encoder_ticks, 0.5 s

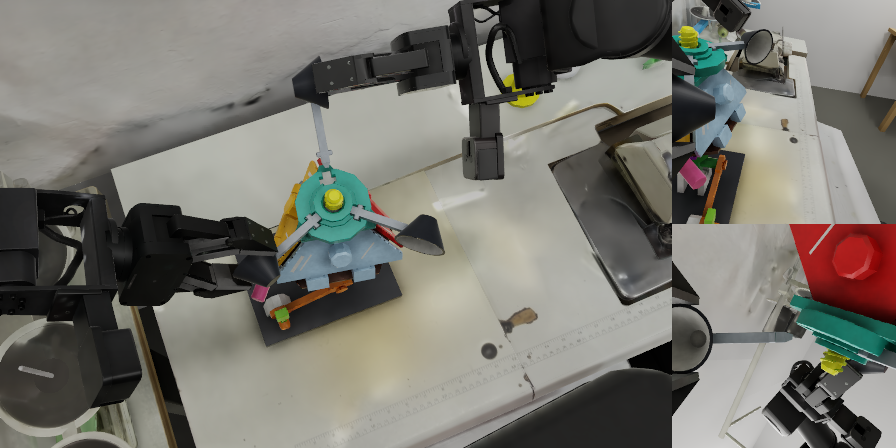R joints 91 -120 -72 -100 50 -18 -39, 459 -74 300, 21 98 -1, -48 11 87, 51. L joints 68 130 49 -101 -6 -49 -9, 336 57 240, -19 -80 -57, -15 60 -79, 51. Camera 148 47 799, 32 -14 -94, -39 -92 0
3082,687,1229,907,2611,1843,1608,51,2823,3529,2609,894,1982,1492,1945,51

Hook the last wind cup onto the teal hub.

3088,678,1226,916,2617,1853,1597,10,2823,3529,2609,894,1982,1492,1945,11
